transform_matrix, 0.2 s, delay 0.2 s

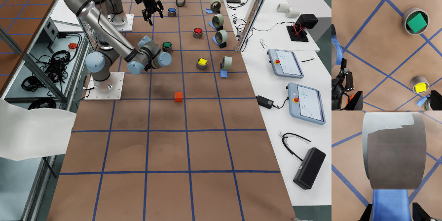R 305 -250 85, -38 58 -72, 72 68 17, 54. L 374 -82 300, 34 -24 -91, 73 68 9, 88. Camera 430 -1154 989, -1 50 -86, 100 0 -1
right matrix: -0.582 0.718 -0.382 0.305 0.450 0.675 0.585 -0.250 0.678 0.168 -0.716 0.085; gripper: 0.054
left matrix: -0.597 0.728 0.337 0.374 0.694 0.680 -0.239 -0.082 -0.403 0.091 -0.911 0.300; gripper: 0.088

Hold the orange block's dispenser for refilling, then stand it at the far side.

right matrix: -0.263 0.945 -0.197 0.323 0.553 0.315 0.771 -0.228 0.790 0.094 -0.605 0.109; gripper: 0.013
left matrix: -0.597 0.728 0.336 0.374 0.694 0.679 -0.238 -0.081 -0.402 0.091 -0.911 0.300
